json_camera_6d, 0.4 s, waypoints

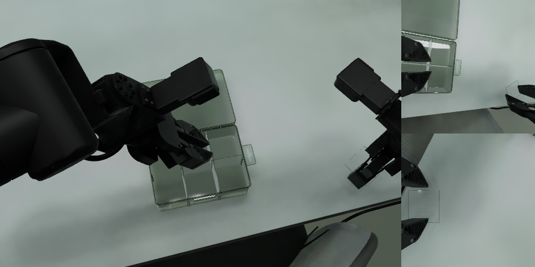R 281 55 843, -5 34 94, 74 -62 26, 48. L 0 26 783, 51 24 83, 29 86 -42, 16. Camera 845, 0 -38 -93
{"right": {"position": [0.281, 0.055, 0.843], "rotation": [-0.666, -0.710, 0.227, 0.744, -0.615, 0.261], "gripper": 0.048}, "left": {"position": [0.000, 0.026, 0.783], "rotation": [0.811, -0.452, -0.372, 0.286, 0.860, -0.423], "gripper": 0.016}}

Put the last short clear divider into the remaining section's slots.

{"right": {"position": [0.197, 0.033, 0.795], "rotation": [-0.667, -0.714, -0.212, 0.641, -0.695, 0.326], "gripper": 0.041}, "left": {"position": [0.025, 0.011, 0.749], "rotation": [0.570, -0.783, -0.248, 0.551, 0.589, -0.592], "gripper": 0.027}}
